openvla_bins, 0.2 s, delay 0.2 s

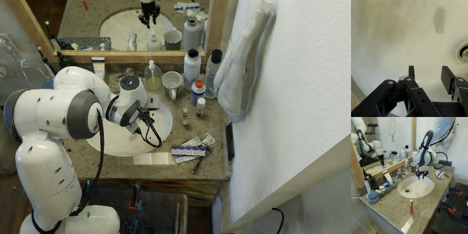R -141 18 1302, 5 41 91, -71 -63 32, 42. Camera 1186, -1 -46 -89

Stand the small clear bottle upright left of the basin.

152 115 102 132 136 132 136
